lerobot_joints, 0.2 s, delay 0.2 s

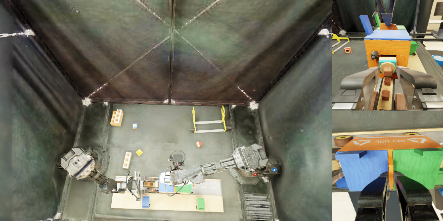R joints 15 16 -13 -2 85 106, -113 -36 180, 3 2 -100, -1 -100 -2, 7. L joints -39 14 56 131 69 -165, -123 71 106, 10 -99 -12, -99 -10 -2, 30. Camera -224 7 1240, 44 1 -90, 3 -100 0
{"right_j1.pos": 14.6, "right_j2.pos": 15.6, "right_j3.pos": -12.7, "right_j4.pos": -1.9, "right_j5.pos": 85.3, "right_j6.pos": 106.1, "right_grip.pos": 12, "left_j1.pos": -39.3, "left_j2.pos": 14.5, "left_j3.pos": 56.1, "left_j4.pos": 131.5, "left_j5.pos": 69.4, "left_j6.pos": -165.0, "left_grip.pos": 56}

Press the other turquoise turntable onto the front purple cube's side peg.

{"right_j1.pos": 14.2, "right_j2.pos": 15.0, "right_j3.pos": -13.4, "right_j4.pos": -2.1, "right_j5.pos": 85.6, "right_j6.pos": 106.5, "right_grip.pos": 0, "left_j1.pos": -34.7, "left_j2.pos": 8.2, "left_j3.pos": 56.8, "left_j4.pos": 136.8, "left_j5.pos": 58.5, "left_j6.pos": -162.9, "left_grip.pos": 0}
